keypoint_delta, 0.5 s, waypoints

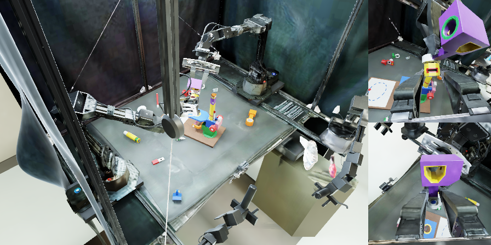R 47 667 862, -22 60 -77, -98 -12 19, 18. L 36 710 849, 52 9 85, 82 -34 -47, 29. Camera 1017, 0 71 71, 100 0 0

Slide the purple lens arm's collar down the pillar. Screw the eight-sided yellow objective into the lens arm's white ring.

R487503499484493498522510500 L500500500477510513524490486
